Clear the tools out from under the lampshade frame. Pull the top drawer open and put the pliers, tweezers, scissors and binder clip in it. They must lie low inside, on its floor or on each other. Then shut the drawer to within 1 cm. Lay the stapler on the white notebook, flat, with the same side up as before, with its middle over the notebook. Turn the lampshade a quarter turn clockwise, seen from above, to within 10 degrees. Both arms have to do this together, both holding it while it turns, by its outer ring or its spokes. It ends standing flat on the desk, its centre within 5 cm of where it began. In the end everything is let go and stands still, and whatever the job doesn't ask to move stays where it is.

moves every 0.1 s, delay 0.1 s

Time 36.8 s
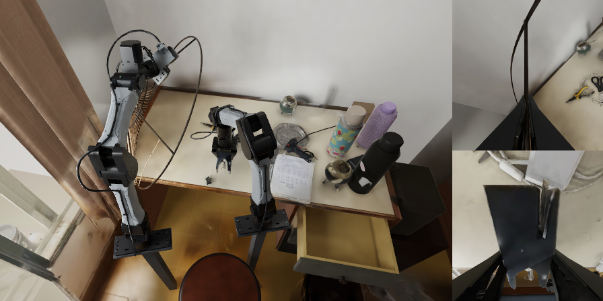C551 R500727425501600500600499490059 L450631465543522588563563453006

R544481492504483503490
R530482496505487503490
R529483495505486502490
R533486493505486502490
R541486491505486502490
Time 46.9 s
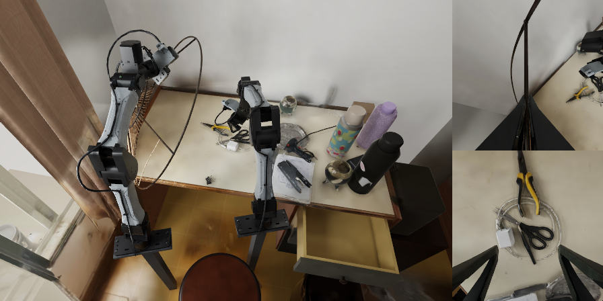C551 R514714463473595518555500583092 L450631465543522588563563453006

R457504526501495507500
R465507517499496506500
R465511516498496505500
R464513518499496505500
R460515522500495505500
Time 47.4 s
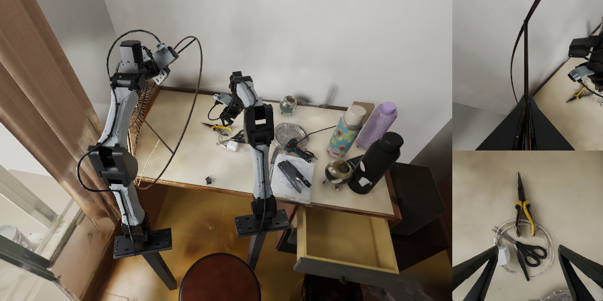C551 R504713473469592522550496586092 L450631465543522588563563453006

R465516514498496505500
R473521508496497504500
R479524503495498503500
R480527502494498502500
R480526501494498502500
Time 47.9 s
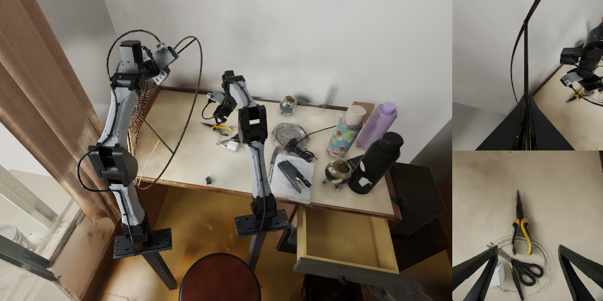C551 R496716479466591522546495589092 L450631465543522588563563453006

R482524500495499502500
R484521499495499503500
R485519499495499503500
R484520500496499503500
R484521500495499502500
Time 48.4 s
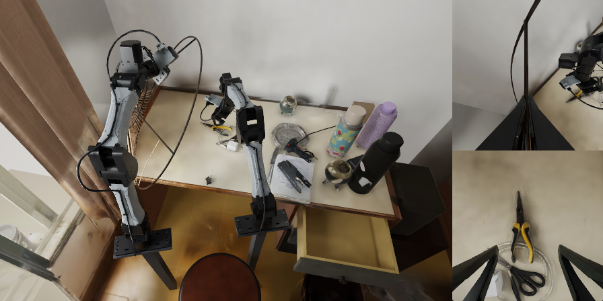C551 R494721480466592520545497589092 L450631465543522588563563454006

R483520499496499502500
R485518499496499502500
R487515497496500502500
R489514498496500502500
R489514498496500503500
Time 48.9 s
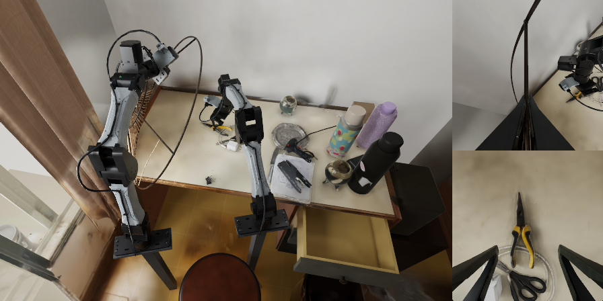C551 R492723480466592519544498590092 L450631465543522588563563454006

R489514498496500503500
R489514497496500502500
R489514498496500502500
R489514498496500502500
R489514498496500502500
R489514497496500502500
R489513497496500502500
R490511496496500502500
R492508497497500502500
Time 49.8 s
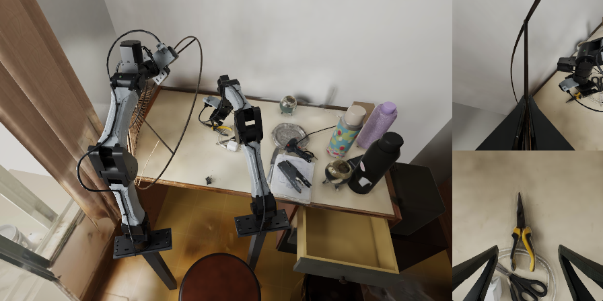C551 R492724481466592518544498590092 L450631465543522588563563454006

R492507497497500502500
R493507497497500502500
R493507497497500502500
R493507497497500502500
R493508497497500502500
R493508497497500502500
R493507497
R494506498
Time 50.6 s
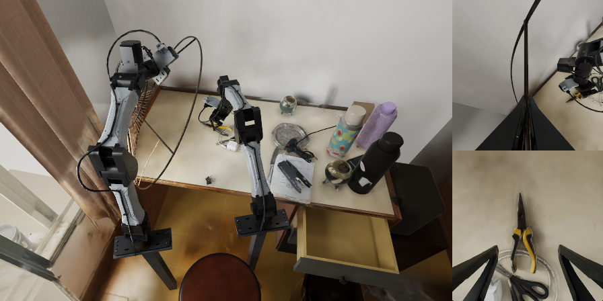C551 R491725481465592518544500590092 L450631465543522588563563454006

R494505498
R495505498
R495505498
R495505498
R494517496498500501492
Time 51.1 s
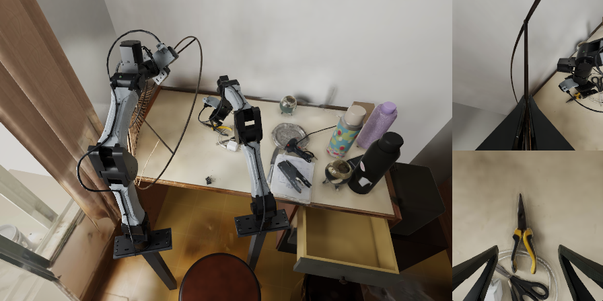C551 R491725481465592518544500590092 L450631465543522588563563454006

R492527494498500502492
R493533490496500501484
R493526488496500501484
R493517492498500502487
R494514492498500502494
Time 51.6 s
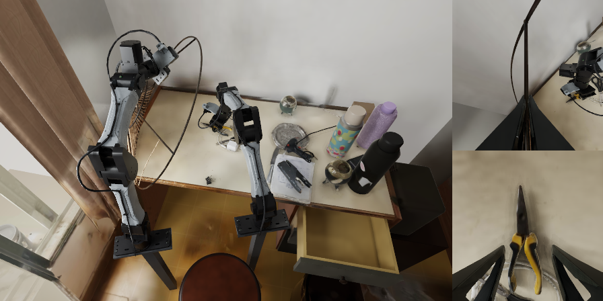C551 R490734480464592517544501590070 L450631465543522588563563454006

R495509493
R495507494
R495509492
R495512490
R496515489
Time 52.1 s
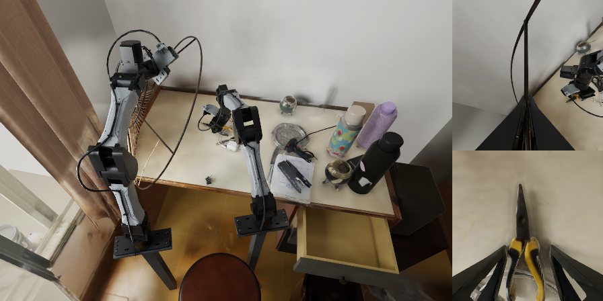C551 R489737480463591518544501590066 L450631465543522588563563454006

R497517489497499499500
R497517488496499498500
R498517488496499498500
R498517488496499498500
R498517488496499498500
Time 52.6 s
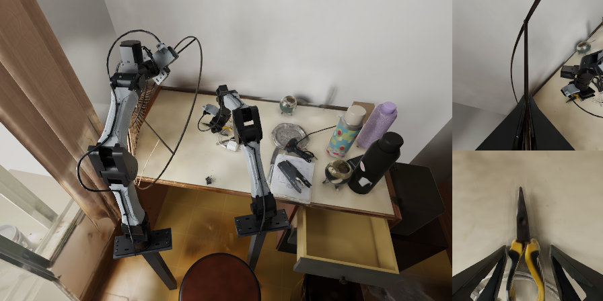C551 R489737480461590519544500590066 L450631465543522588563563454006

R498517488495499498500
R498517488495499498500
R498517488496499498500
R498517488496499498500
R498511488495499498460
R499506488495499498460
R500506491496500497460
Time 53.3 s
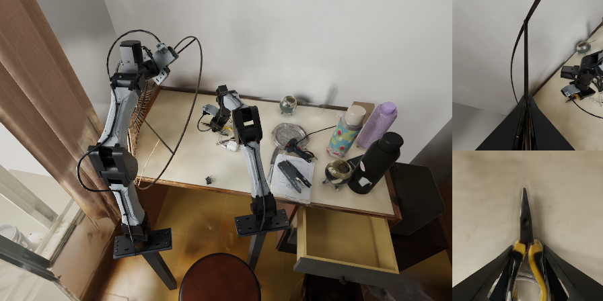C551 R488737480461590518544501590045 L450631465543522588563563454006

R501505494497500498460
R500505495498500498460
R500505495
R500506495
R500506494498500498490
R500506494497500498490
R501506494497500498490
R500506495
R500505496
R500506496
R500506496
R500506496
R500506496
R500505496
R500506496
R500506496
R500506496
R500505496
R500506496
R500506496
R500505496
R500506496
R500506496
R500505496
R501493496
R502481496
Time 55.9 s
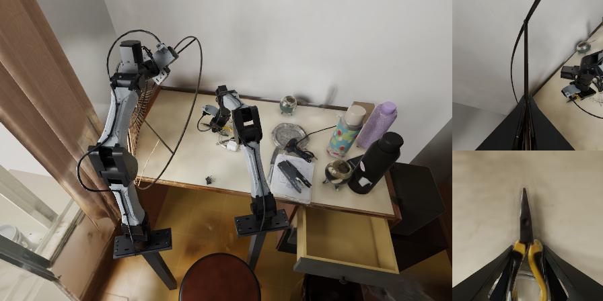C551 R488736478462591516544502590045 L450631465543522588563563454006

R510468489499504499490
R517457485501508499490
R526455475501512499490
R529451475503515500490
R532455476503516500490
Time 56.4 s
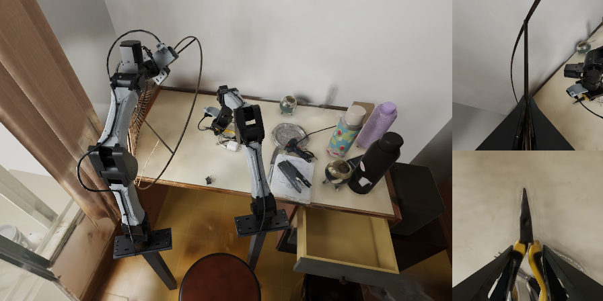C551 R492731469466593509548509587045 L450631465543522588563563454006

R527468484503513500490
R527476482501513499490
R528479477501514499490
R531476472501516499490
R526474481503514500490
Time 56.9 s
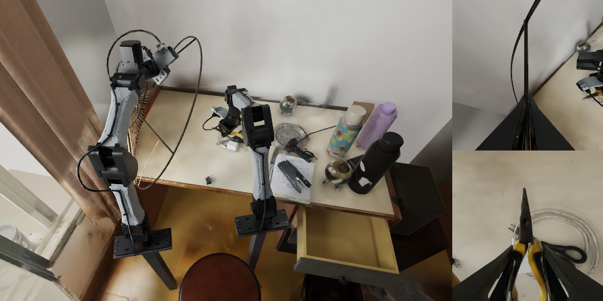C551 R502724457469595511562511578045 L450631465543522588563563454006

R526474482503514500490
R527479477502514499490
R532481471501516498490
R526482479502513499490
R526482478502514499490
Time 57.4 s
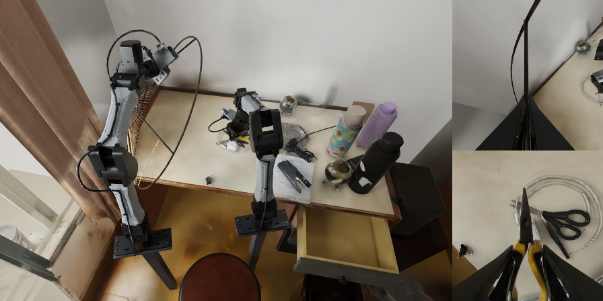C551 R511718447473595514574512566045 L450631465543522588563563454006

R528484473501514499490
R532484467500516498490
R526485475501513498490
R526486475501513498490
R528489471500514498490
